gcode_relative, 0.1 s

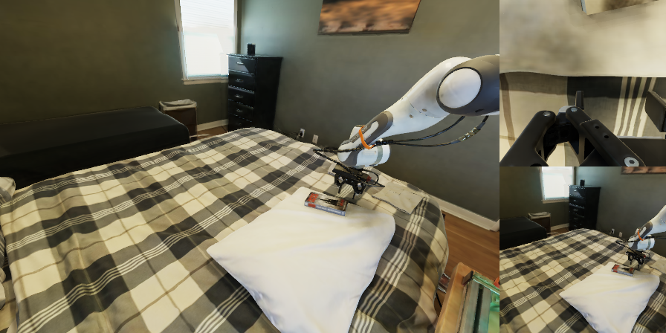R 518 -381 124, -8 -3 -100, 99 13 -8, 64. Camera 263 485 710, 64 -57 -52, -64 -77 5

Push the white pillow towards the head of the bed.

G91 G1 X-14.7 Y-3.1 Z-3.5 A0.4 B0.8 C-1.7 S43.8
